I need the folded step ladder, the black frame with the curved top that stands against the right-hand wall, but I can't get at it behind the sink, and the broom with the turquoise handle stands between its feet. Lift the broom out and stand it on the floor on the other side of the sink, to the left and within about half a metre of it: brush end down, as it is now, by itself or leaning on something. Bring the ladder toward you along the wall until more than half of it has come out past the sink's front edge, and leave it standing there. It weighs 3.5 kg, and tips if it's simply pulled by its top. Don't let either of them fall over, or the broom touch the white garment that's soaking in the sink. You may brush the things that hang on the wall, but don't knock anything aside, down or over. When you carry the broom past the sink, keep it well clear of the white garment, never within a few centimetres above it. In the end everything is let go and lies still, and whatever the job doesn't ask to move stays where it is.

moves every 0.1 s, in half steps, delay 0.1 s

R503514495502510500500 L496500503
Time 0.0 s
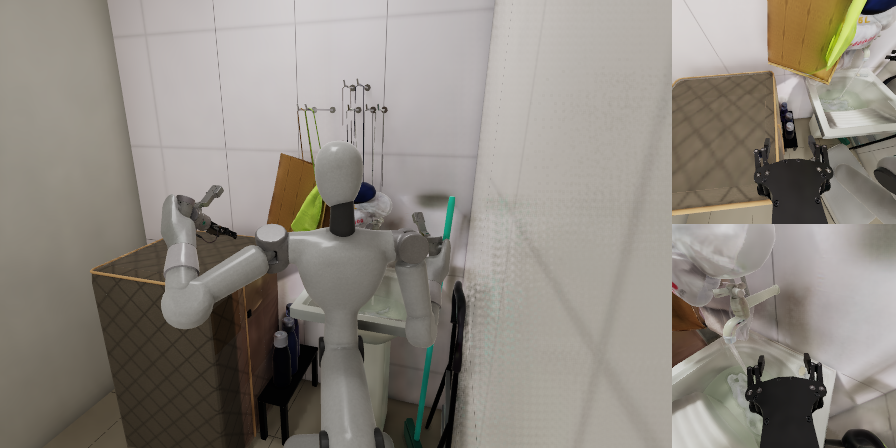C517 R578645645471527592595498531071e576673522 L393614580525558577595500469071e399618467

R507528491504520499500 L493502505
R505552477507530503500 L482504513
R507566469509538505500 L472506518e487476506
R498552476503524508500e451490431 L482504513e492478503
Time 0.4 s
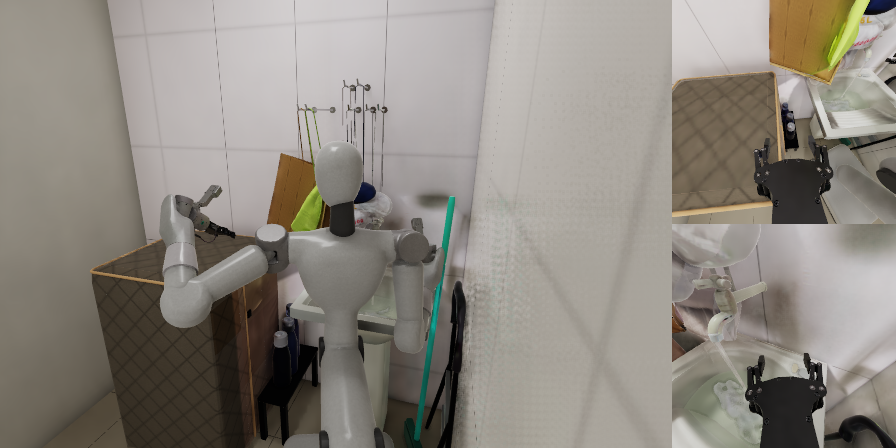C517 R580649644485523596598495517071e565674516 L391614581525558578595500469071e398617467

R492524489497506507500e519492463 L494504503e496490501
R503530477502518498500 L484502513500502500500
R503526481504518497500e479486453 L484502513e489492510
R492522487497504505500e512490470 L495504505e495498505
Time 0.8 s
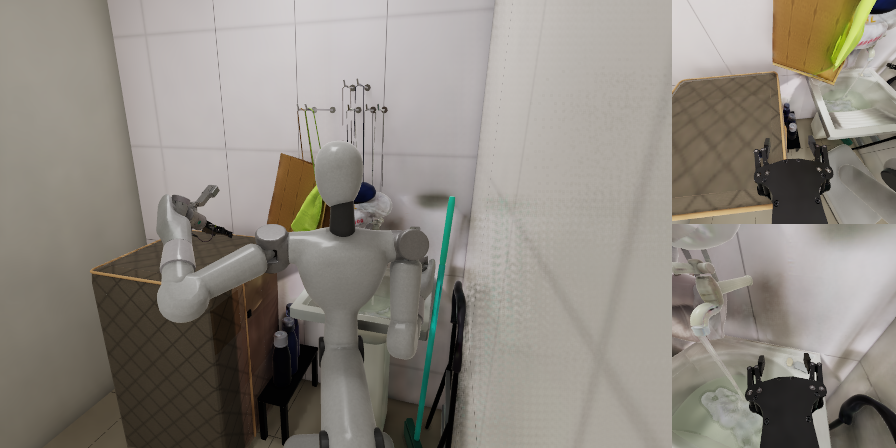C517 R581657640501519598600497499071e557672503 L388615584526558577595500468071e396614468

R500504498e532496487 Le498500500
R505526481504518499500 L483502511
R503528479504518499495e484484458 L483502511e489494510
R496544458501524506495e471472440 L478506515500502500500
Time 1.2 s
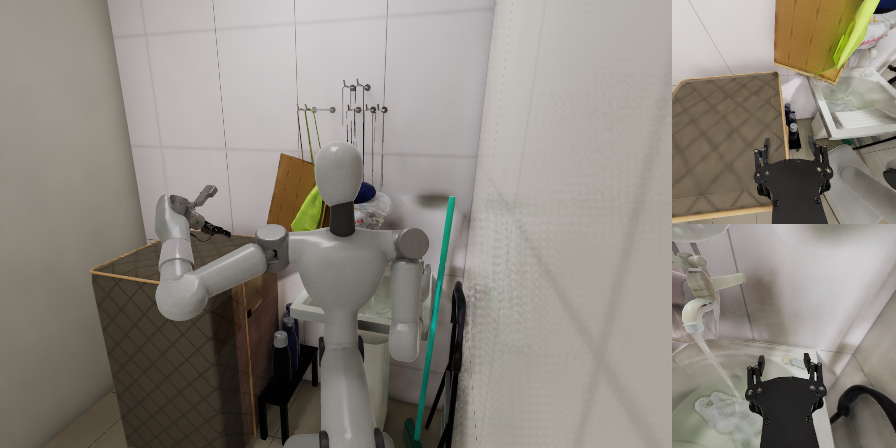C517 R582660637509517598600498491070e556670497 L386615585526558577595500468071e395613470

R503522469502518500500e491478455 L484504513e490494512
R494518485e513488476 L495504505e495496507
R503520469504518499500 L485504510500502498500
R504518471504518499500e497480466 L483504511e490494512
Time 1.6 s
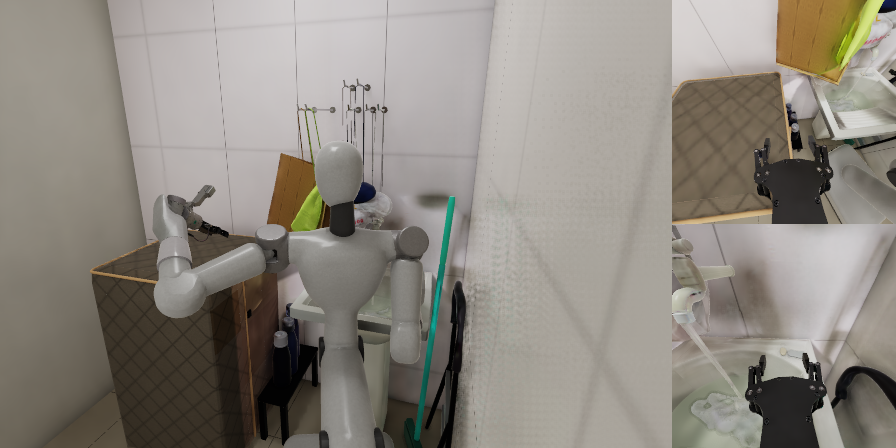C517 R583664632521515597598499479067e555666489 L383615587527557577594500467071e393612472

R498534446501524504500e488466449 L476506518
R508524420506536497500 L469506523500502500500
R507532400504540499500 L464508528
R513530397502540500500e504452443 L462508528498502500500
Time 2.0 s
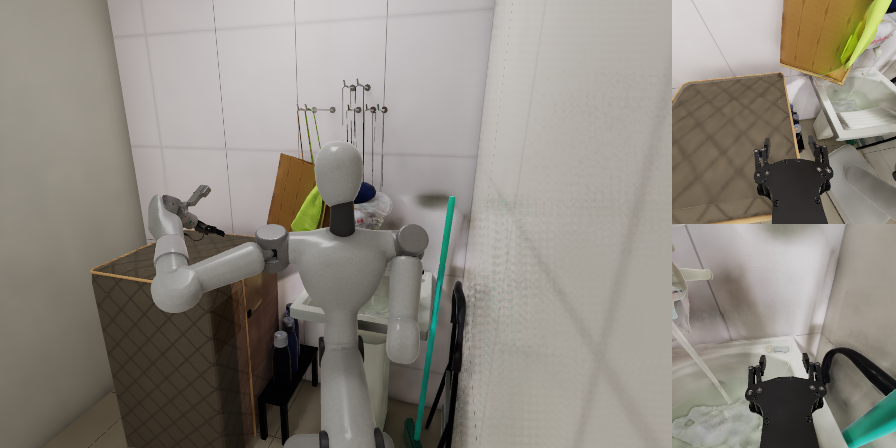C517 R584667622539510592592500461067e550660481 L378616590528557577594500466071e390611475

R517522398502538498495e513460454 L463508526
R524514403503536495495 L463508526500504500500
R539510409505538495500 L465508525e479508538
R552510413505540495500e508488489 L469508523e481512537
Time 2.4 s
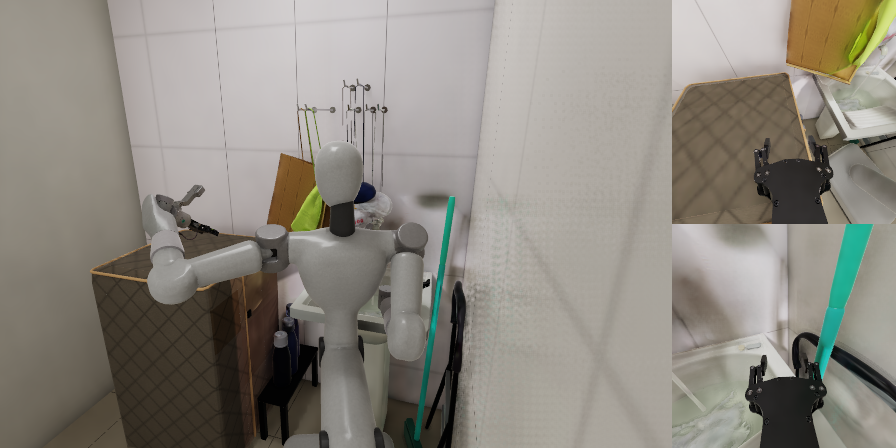C517 R591669598568505573573500432062e550651471 L369618596529558576593501464071e386608481

R547506438503530495500e524500496 L482498517
R537502464503518493500 L487500510
R522500483501510496500 L495502505
R505500495e512504502
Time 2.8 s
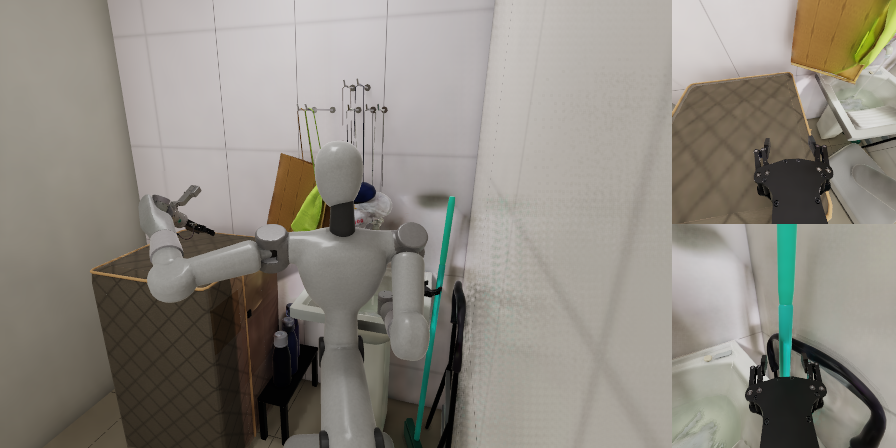C517 R600670587581500559559500419062e552651470 L366618599529557577593500464071e384609486

Re512502500
hold
hold
hold
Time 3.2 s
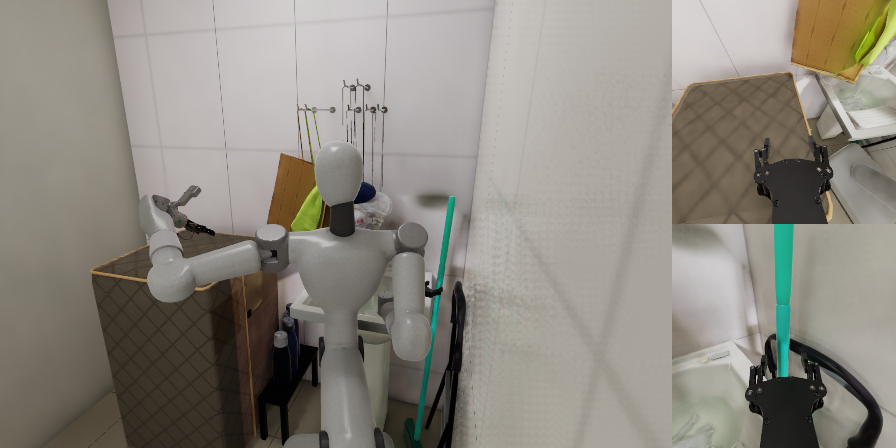C517 R600670586582500558558500418062e553651471 L366618599529557576593500464071e384609486

hold
R514500512500498500495
R528500522500498500495
R530494522e556522520
R516496512e565516516
R510494515502498498492
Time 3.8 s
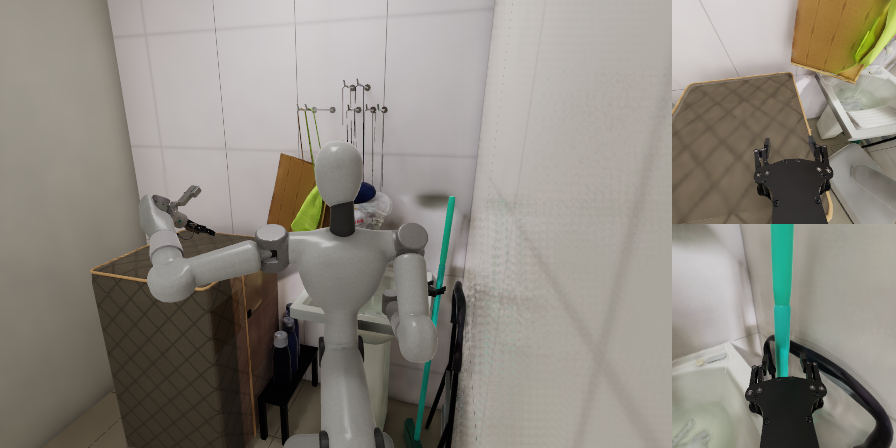C517 R605671589582501557557500418058e558654473 L366618599529557576593500464071e384609486

R512498512500500500492
R514500510500500498495e530508512
R512500510e532506511
R510500511
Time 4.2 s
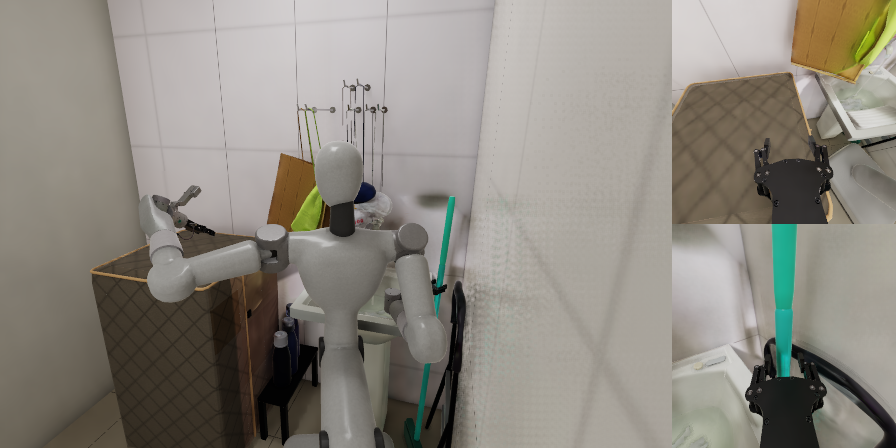C517 R607670592582500558558500418050e565656475 L366618599529557576593500464071e384609486

R511500508
R513500508
R509500505
R504502501500500500460
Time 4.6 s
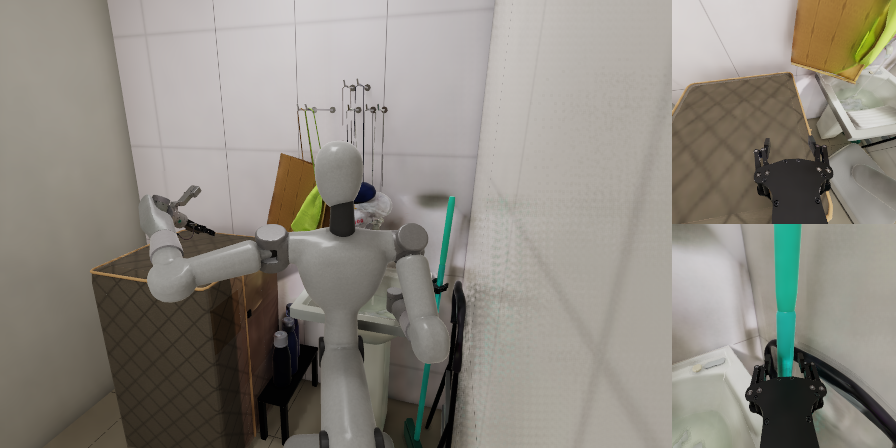C517 R609670593581500558558500419050e567657476 L366618599529557576593500464071e384609486

R502502500500500500460
R502500500500500500463
R502500500500500500474
R502500500500500500474
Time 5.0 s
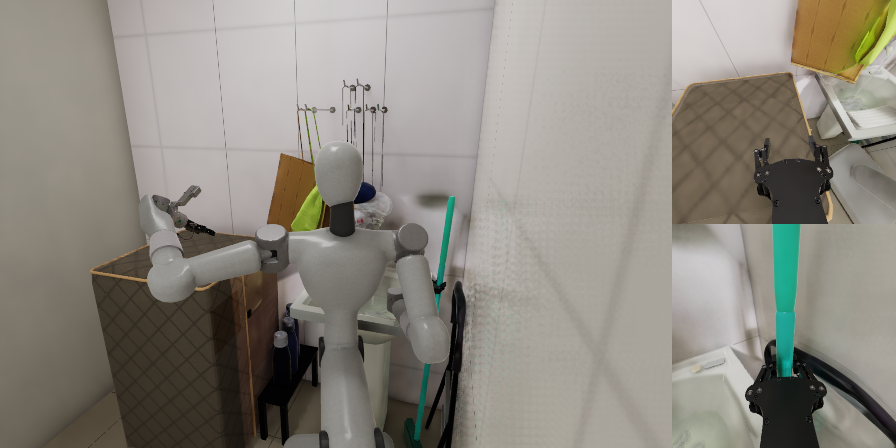C517 R609670593581500558558500419026e568657477 L366618599529557576593500464071e384609486

R500500500500500500474
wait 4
R502490500502500498490
R506478499503500495490
R512446496509500491490
R518418497514500488490
R517398504520500483490
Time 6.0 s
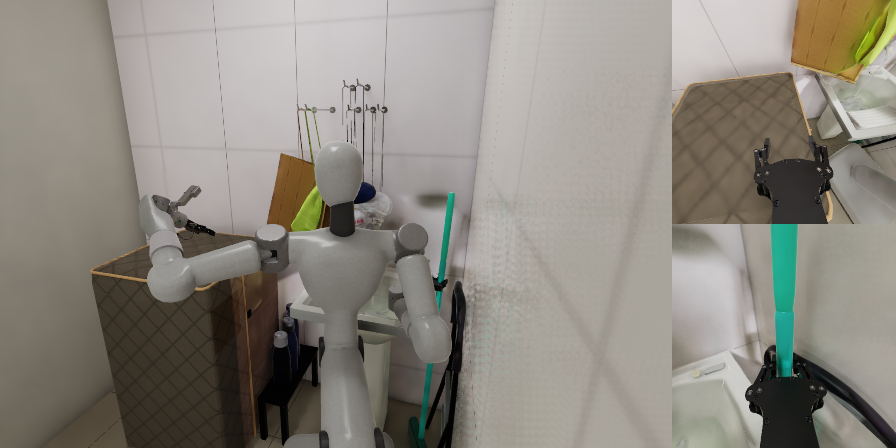C517 R610666593581497558558500419026e568656476 L366618599529557576593500464071e384609486

R514388510521500479490
R509382521521500479490
R506382525521500479490
R503380530521500477490
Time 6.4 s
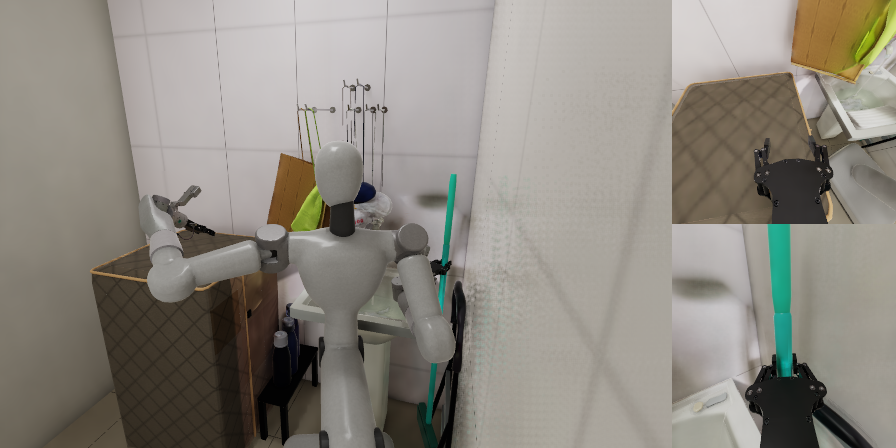C517 R613644596579478557559502419026e572658479 L366618599529557576593500464071e384609486

R501380534521500477490e504536550
R503380534519500479490e505538558
R507382531517500481490
R507378533519500481490
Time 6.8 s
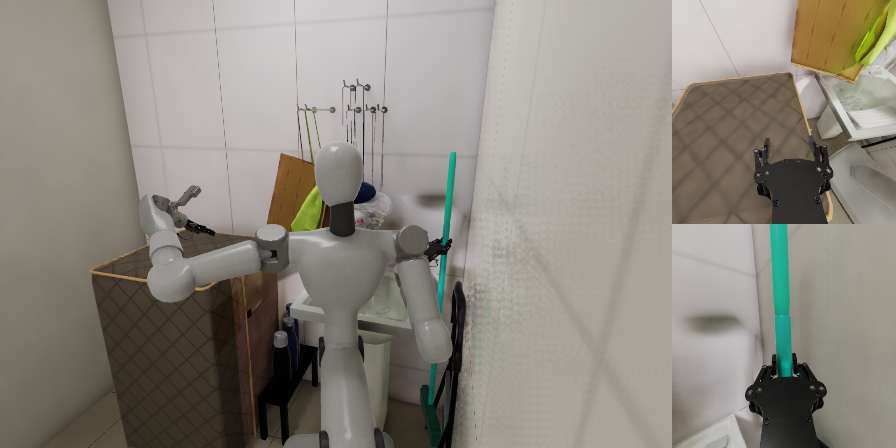C517 R614623603574461554559502420026e574664490 L366618599529557576593500464071e384609486

R507378531517500481490
R506378529518500483490
R508378527516500483490e520520590
R508376523516500483490e518516594
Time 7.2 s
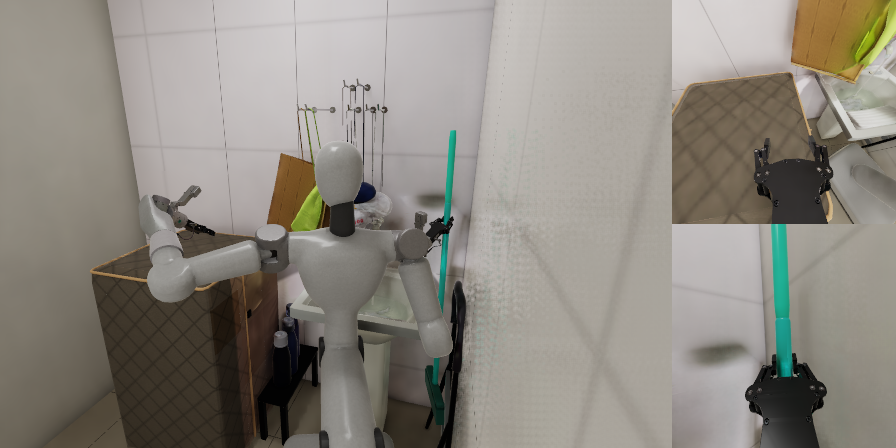C517 R616602611569449551560501420026e580669505 L366618599529557576593500464071e384609486

R505360509520502483490
R506378515512502488490
R508378515512502488490
R508376511511502490490
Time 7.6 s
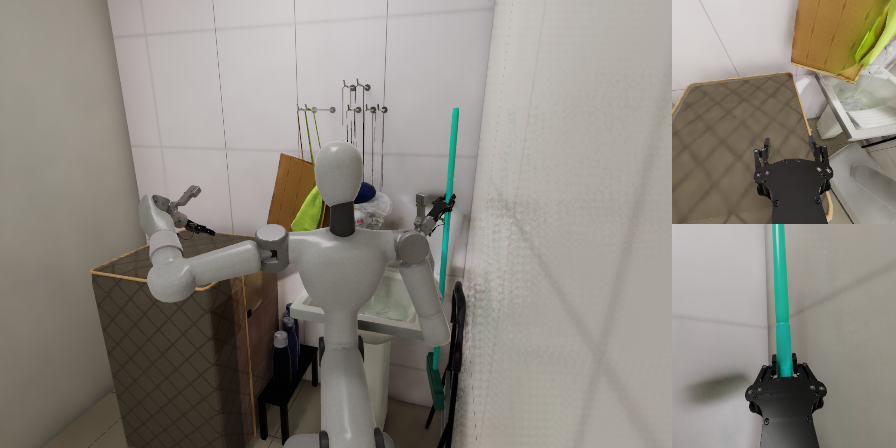C517 R618579617564439547560501420026e585670524 L366618599529557576593500464071e384609486

R507376509509502493490
R507374503507502495490
R506376501506502497490e519454612
R504374497e515444613
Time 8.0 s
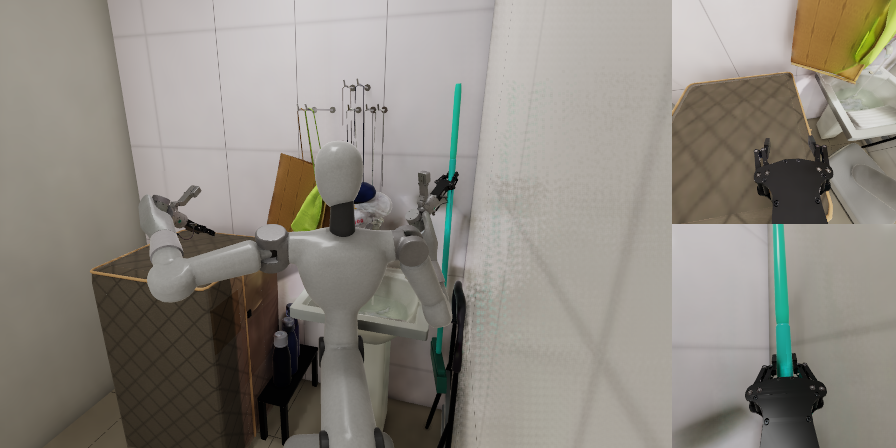C517 R619557621562436546559500419026e592663545 L366618599529557576593500464071e384609486

R505374495506500501490
R505374493504500501490
R505374493
R504372489504500501490
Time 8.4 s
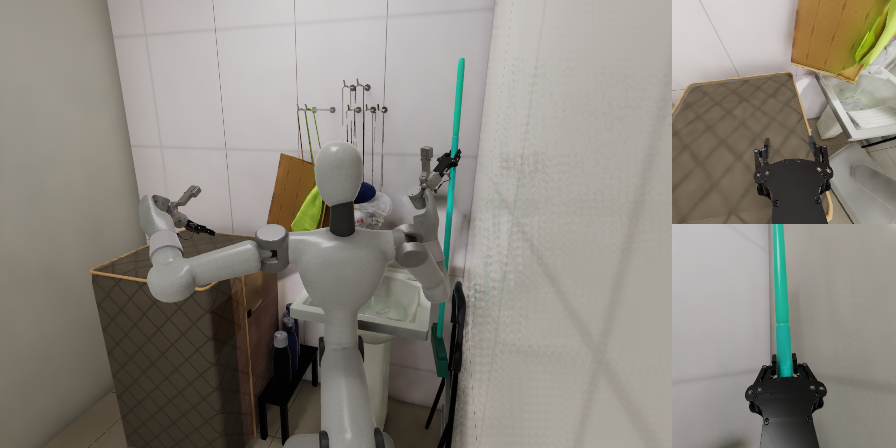C517 R621535623563437546559500419026e595649565 L366618599529557576593500464071e384609486

R502374488
R502374486504502501490
R502374486
R501374482
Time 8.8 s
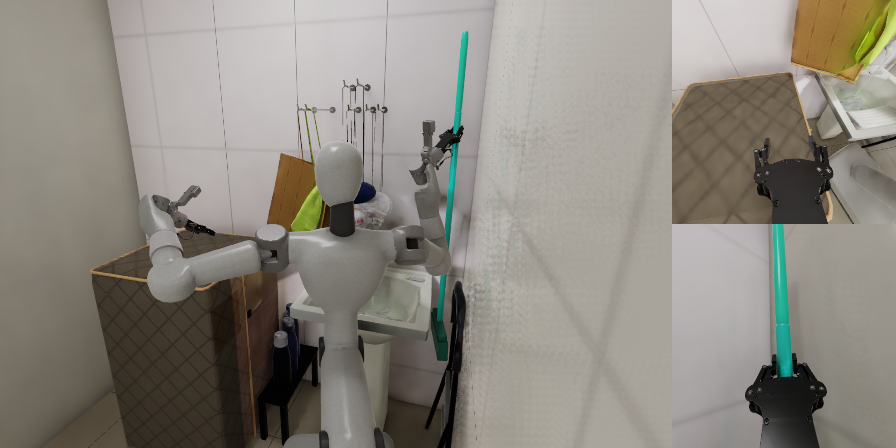C517 R621512624564439547559499419026e598629579 L366618599529557576593500464071e384609486

R501376478504500501490
R501378478
R500378476
R498378474
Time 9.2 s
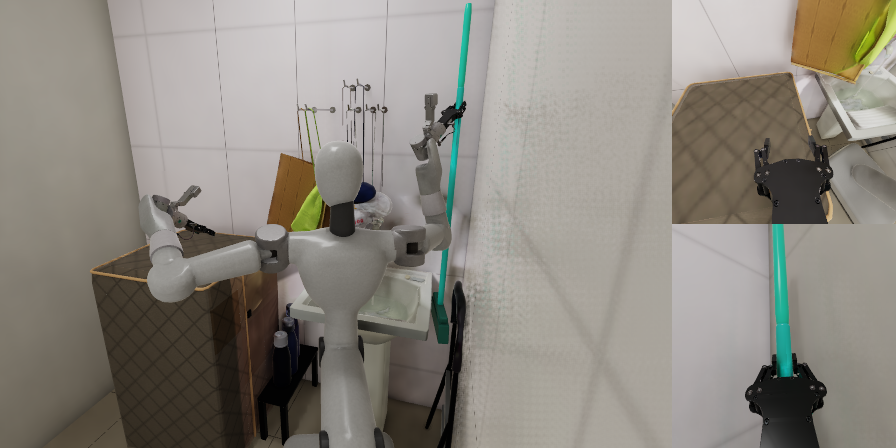C517 R621492623564440547559499419026e598609585 L366618599529557576593500464071e384609486

R494380475e471392506
R492380473e465392499
R488380475
R489378469
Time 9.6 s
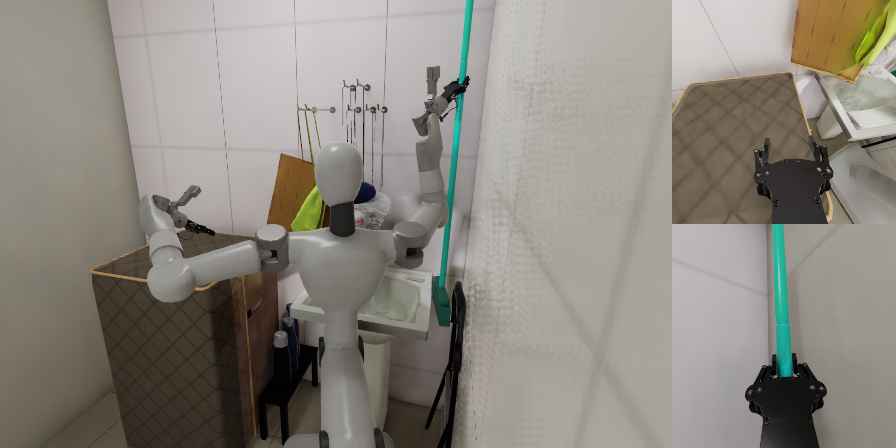C517 R621467621565440547559500419026e593585585 L366618599529557576593500464071e384609486

R487380468
R485392470
R486402472
R489430477
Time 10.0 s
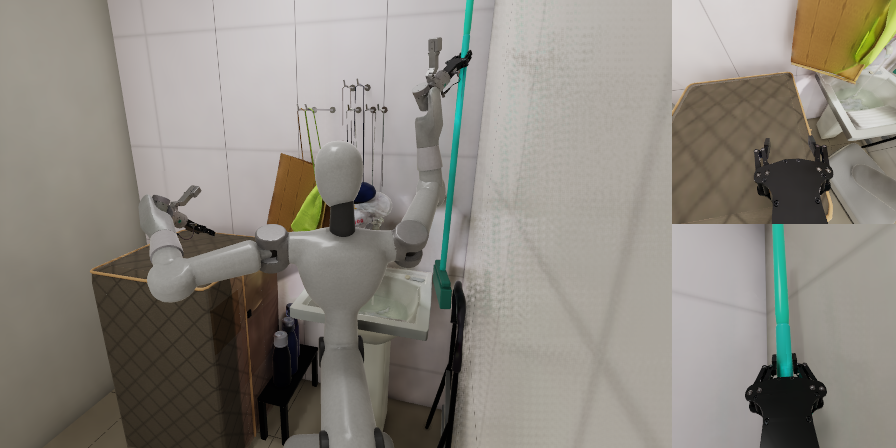C517 R620446618565440546559500419026e587565580 L366618599529557576593500464071e384609486

R489452479
R490474487
R491488491
R491494495
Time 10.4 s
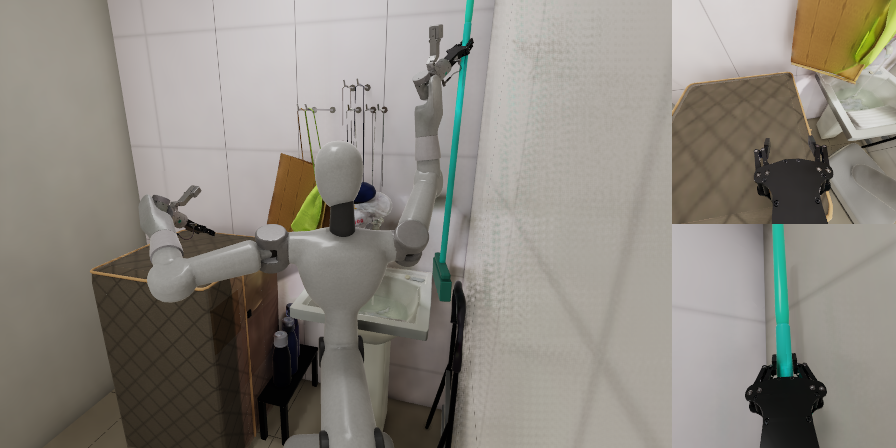C517 R620438616565439546559501419026e583558576 L366618599529557576593500464071e384609486

R493494495
R493494495
R493494495
R493494497
R495496497
hold
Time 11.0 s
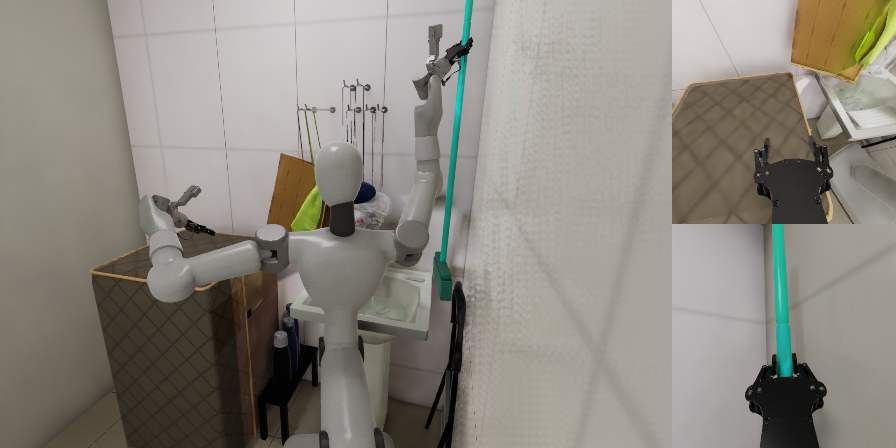C517 R619438615564439546559501419026e583557576 L366618599529557576593500464071e384609486

hold
hold
R487494496500496500490
R472490492500492500490
R441478483500480500490
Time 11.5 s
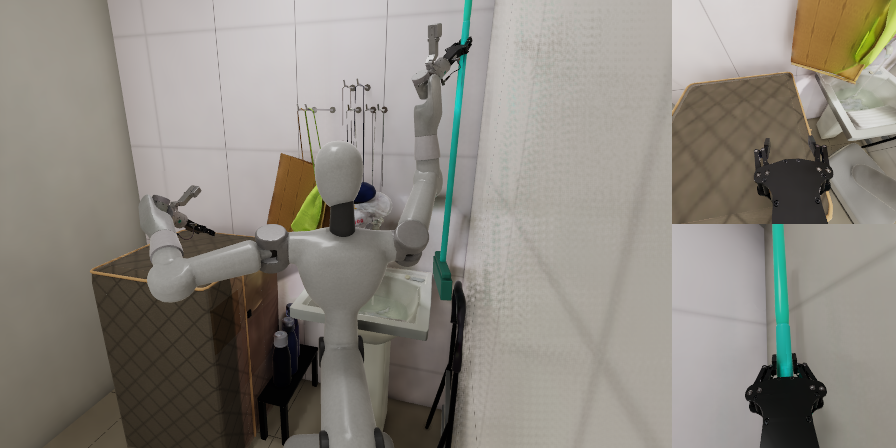C517 R618437615564439546559501420026e583557576 L366618599529557576593500464071e384609486

R417466474500470500490
R405462460502458500490
R406466455502448500490
R424476451504442499490
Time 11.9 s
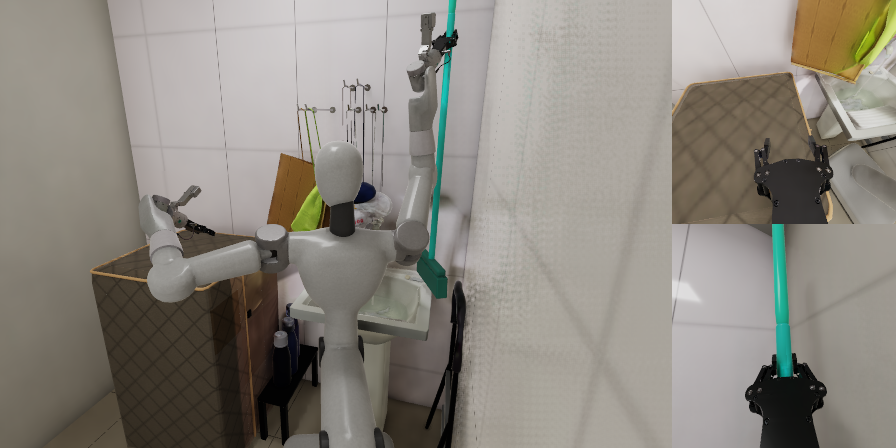C517 R601432610549439562578500438026e577551572 L366618599529557576593500464071e384609486

R436484449504438499490
R446490451504438499490
R450492451502436500490
R445494458500436500490
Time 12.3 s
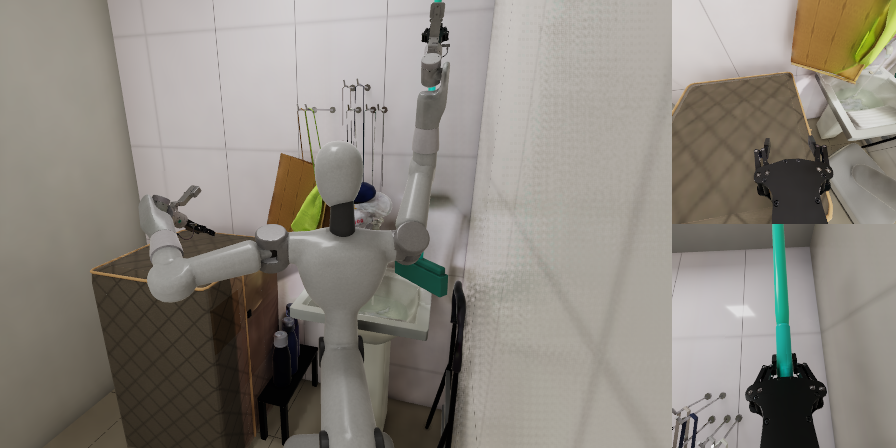C517 R585428601515437576598499480026e577547568 L366618599529557576593500464071e384609486

R453496459498440502490e545492465
R442500466498436502490
R441500472498438502490
R429502482496438501490
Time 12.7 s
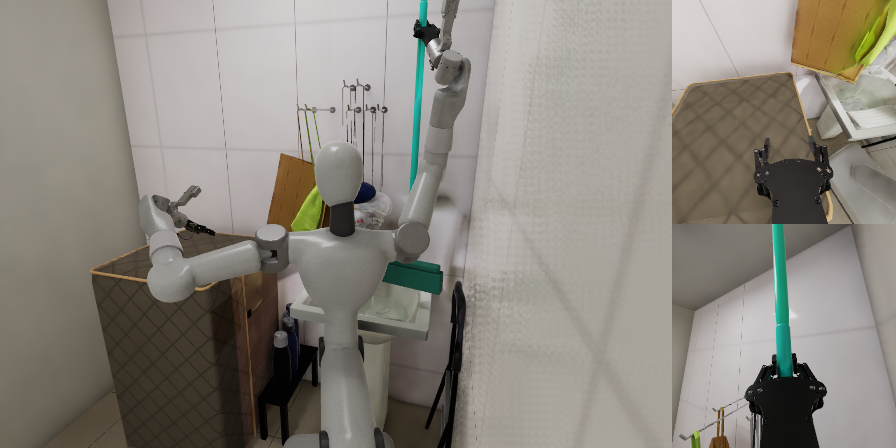C517 R572428594483437576598499521026e583546563 L366618599529557576593500464071e384609486

R421502486496438501490
R403500490498438500490
R387502499498438500490
R367504504498438500490
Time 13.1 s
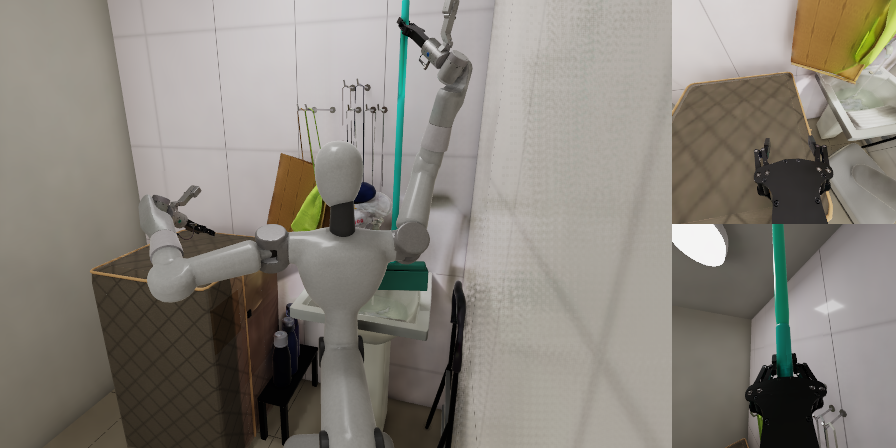C517 R552427588447438558574499567026e578546565 L366618599529557576593500464071e384609486

R358504509496440499490e448512532
R351506506496444499490e448512528
R357508503496450499490
R356510487498456500490
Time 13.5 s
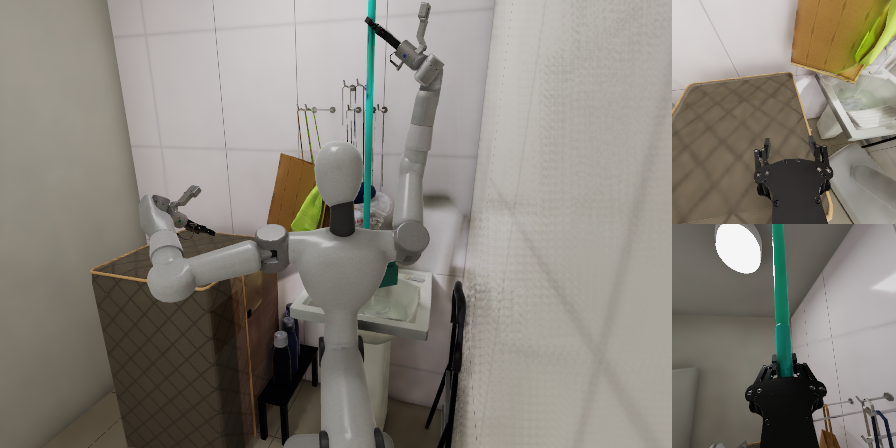C517 R527427587429438534544499590026e568547571 L366618599529557576593500464071e384609486

R361512478498464500490
R363512466498466498490
R362512460498468498490e443506500
R362514458498470498490e447506496
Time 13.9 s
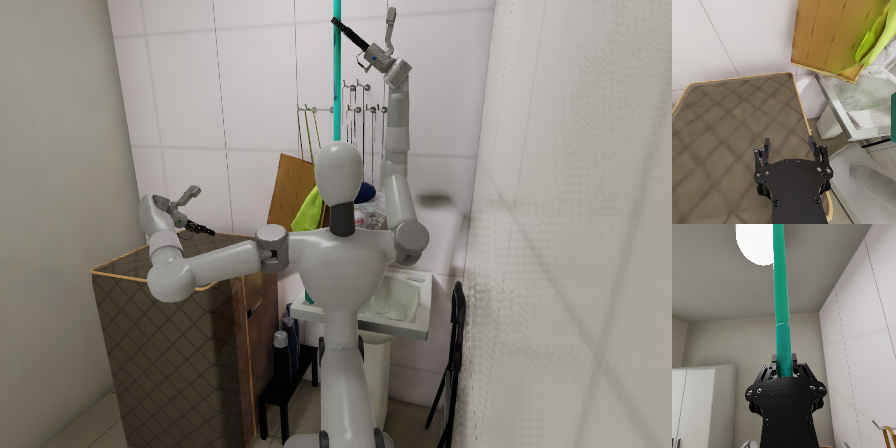C517 R495429579422438511514499599026e552549573 L366618599529557576593500464071e384609486

R365516462498472498490
R420512478498484498490e471502494 Le498500502
R475506496e504498499 Le498500502
R458508478498490502490
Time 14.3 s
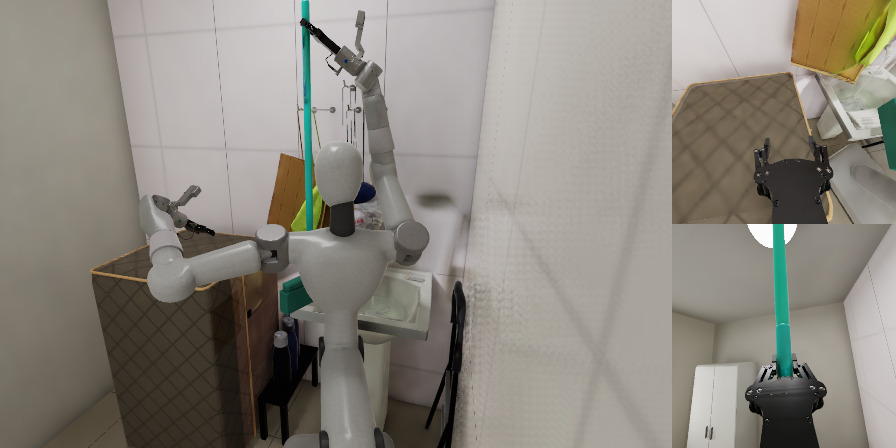C517 R473431572421439499499500600026e543550572 L366618599529557577593501464071e384610486

R460506478498490502490e490502500 Le498498502
R474510490498494498490e504498499 Le498498502
R508498511e518496501 Le498498502
R462506477498492500490
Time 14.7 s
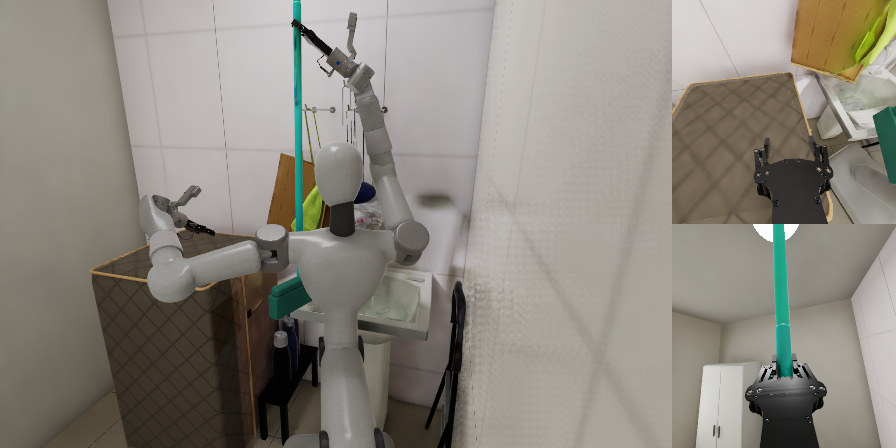C517 R467433568421439495494500600026e543550572 L366618599529557577593501464071e384610486

R414520440498482500490
R386536418498474498490
R399552436498482498490
R412564451498488500490
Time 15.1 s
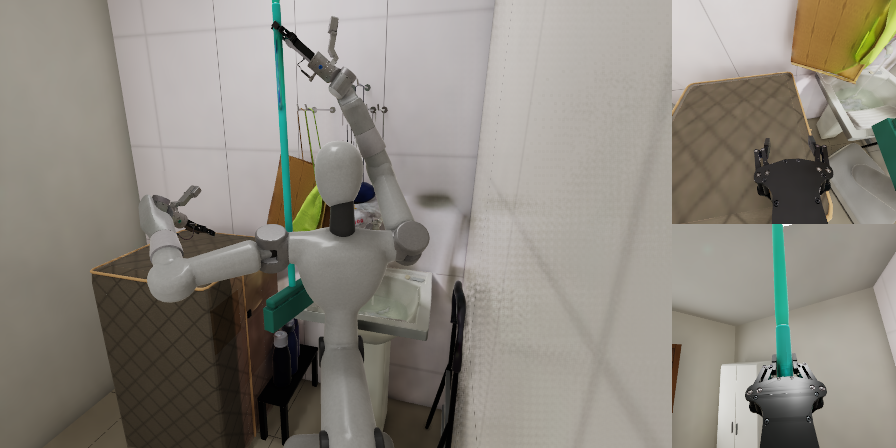C517 R450438556423438485480502598026e540550571 L366618599529557576593500464071e384609486

R428592479498492498490
R444614504498496498490
R451628524e523554557
R452632531e530548548
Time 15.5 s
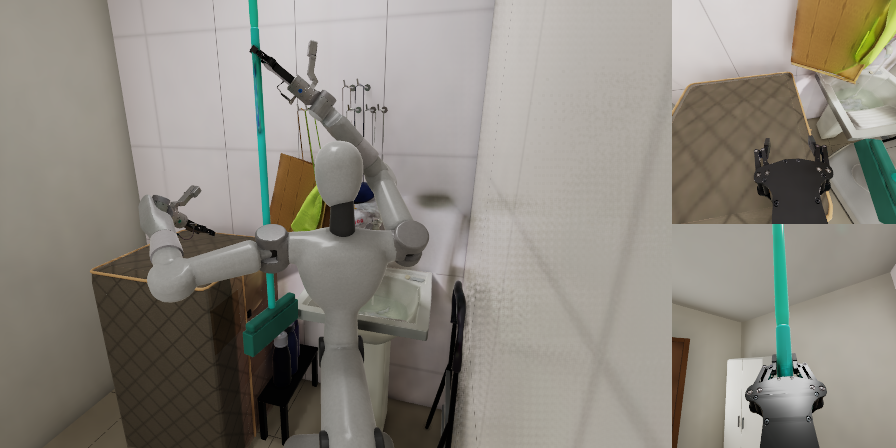C517 R435458549424439481474502597026e539557577 L366618599529557576593500464071e384609486

R453628537
R449626538
R449628540498502498490
R447630536499502496490e505536521
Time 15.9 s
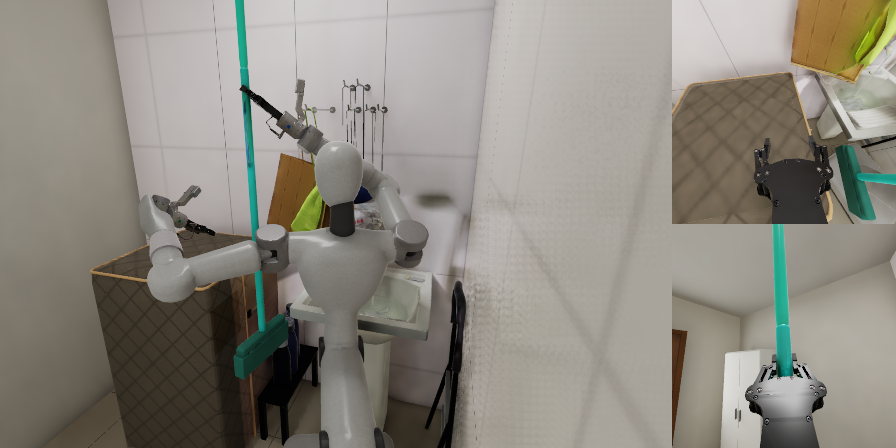C517 R425485553423439481475501597026e542567585 L366618599529557576593500464071e384609486

R453630537501502492490e517524516
R464628540502504488490
R470630541504506483490
R472632541503506481490
